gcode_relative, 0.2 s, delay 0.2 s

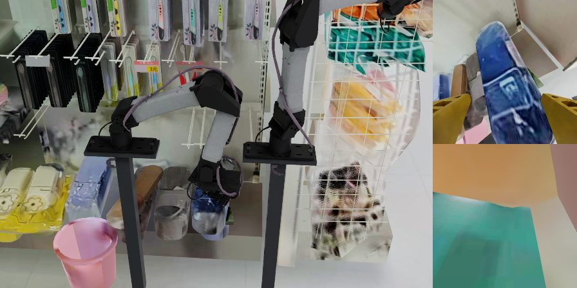R 277 -501 806, 84 1 -54, 2 -100 2, 94. L 108 -28 277, 74 -3 -67, -37 -85 -37, 94. Camera -1270 -137 1418, 82 6 -57, 7 -100 0

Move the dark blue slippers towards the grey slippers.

T2 G91 G1 X7.7 Y3.9 Z-16.4
